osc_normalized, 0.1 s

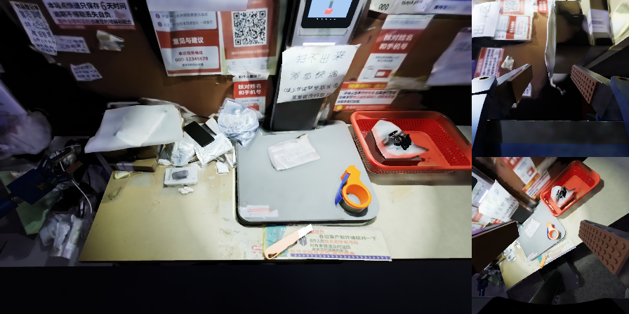R 248 -508 540, 57 -1 -82, -52 -78 -35, 75. L 497 561 130, 81 -58 0, -1 -1 -100, 57. Base. Head 0 53. Camera 23 1 760, 60 -1 -80, -1 -100 0

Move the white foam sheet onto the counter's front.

[0.000, 0.000, 0.000, 0.000, 0.000, 0.000, -0.99, 0.014, -0.021, -0.005, -0.003, 0.001, -0.002, -0.53, 0.000, 0.000, 0.000, 0.000, 0.000]
